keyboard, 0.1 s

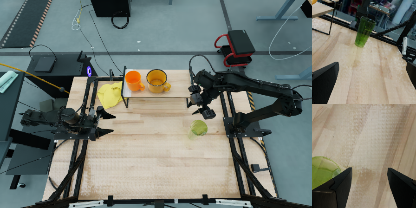R 184 700 301, -45 87 -19, -34 4 94, 41. L -215 726 234, 98 17 -3, 3 -35 -94, 80. Camera 914, 0 90 43, 100 0 0

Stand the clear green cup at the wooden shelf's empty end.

R> d10 f5 s7 k1 q2 l1
